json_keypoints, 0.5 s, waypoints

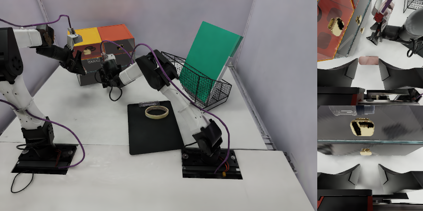R 467 156 34, 86 35 -37, 38 -92 3, 62. L 373 270 158, 51 -59 -63, -72 -69 6, 66. Camera -437 -137 637, 76 3 -65, 4 -100 0
{"right": {"points": [363.9, 114.2, 78.2, 451.6, 193.6, 32.6, 483.0, 118.1, 35.1]}, "left": {"points": [312.5, 340.8, 233.5, 342.4, 240.4, 160.8, 404.4, 299.8, 155.3]}}

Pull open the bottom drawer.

{"right": {"points": [362.5, 124.3, 88.6, 450.8, 204.2, 45.8, 481.9, 129.8, 47.0]}, "left": {"points": [312.4, 340.1, 232.8, 356.8, 253.6, 158.9, 389.3, 284.7, 155.7]}}
